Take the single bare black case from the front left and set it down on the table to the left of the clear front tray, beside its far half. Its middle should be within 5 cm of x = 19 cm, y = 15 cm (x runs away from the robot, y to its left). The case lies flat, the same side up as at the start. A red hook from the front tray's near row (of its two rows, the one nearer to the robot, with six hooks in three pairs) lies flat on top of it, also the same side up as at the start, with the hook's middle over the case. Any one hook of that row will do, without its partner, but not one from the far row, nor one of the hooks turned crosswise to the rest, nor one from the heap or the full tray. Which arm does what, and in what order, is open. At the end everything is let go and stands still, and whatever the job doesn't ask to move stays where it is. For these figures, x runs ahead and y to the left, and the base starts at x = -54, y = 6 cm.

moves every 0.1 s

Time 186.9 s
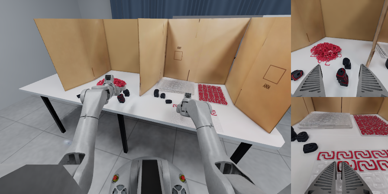C533 R572648423523564573595500470010e546598279 L448611443500541591600499500118e438597285 E500533

R500500500500501500483
hold
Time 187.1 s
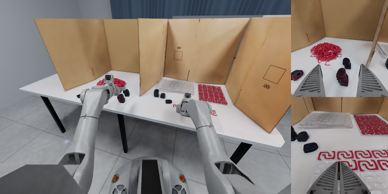C533 R572648423523564573595500470003e546598279 L448611443500541591600499500118e438597285 E500533

hold
hold
R501495501
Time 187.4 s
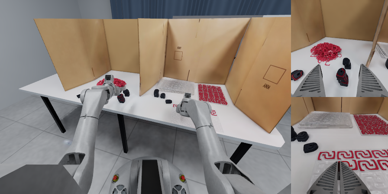C533 R572648423523564573595500470003e546598279 L448611443500541591600499500118e438597285 E500533

R501491501
R497483505
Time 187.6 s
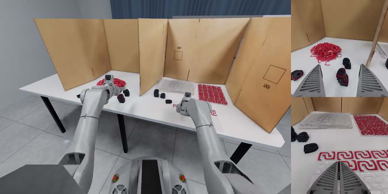C533 R572646423523565573595500470003e546597280 L448611443500541591600499500118e438597285 E500533

R493478510501499500497
R481478521501498500497
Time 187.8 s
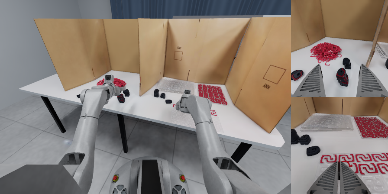C533 R570643425523565573595500470003e545595283 L448611443500541591600499500118e438597285 E500533

R471481530501497500497
R463485537501496500497e497480530
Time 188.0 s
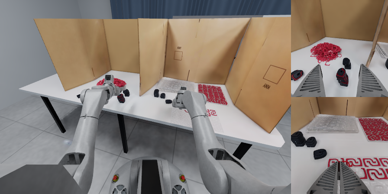C533 R563641431520565573596500473003e543592288 L448611443500541591600499500118e438597285 E500533

R464487540501496499497e498478532
R469491538501496499497
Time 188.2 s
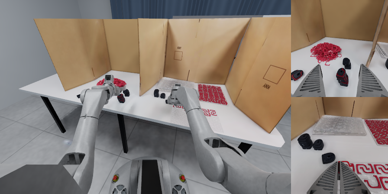C533 R556640438519565573597500476003e543588294 L448611443500541591600499500118e438597285 E500533

R469494537501495500497
R473497530501495500497
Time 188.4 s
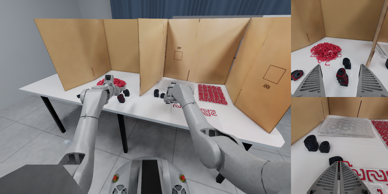C533 R550641444515566574598500480003e543583299 L448611443500541591600499500118e438597285 E500533

R479498525502497500497
R488500516
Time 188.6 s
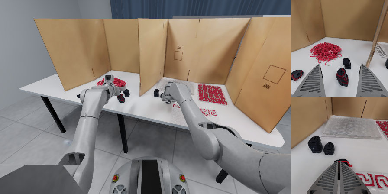C533 R547642448514566574598501481003e542580302 L448611443500541591600499500118e438597285 E500533

R493500510501499499497
R497498506
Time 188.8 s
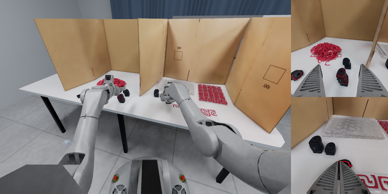C533 R546643449513566574598501482003e542579303 L448611443500541591600499500118e438597285 E500533

R499495504e504500501
R499495503e504502500
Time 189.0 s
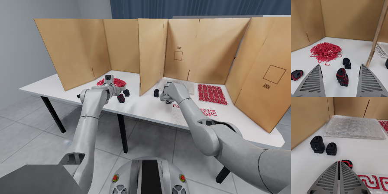C533 R545643449513566574598500482003e542579304 L448611443500541591600499500118e438597285 E500533

R503496503
R500496503
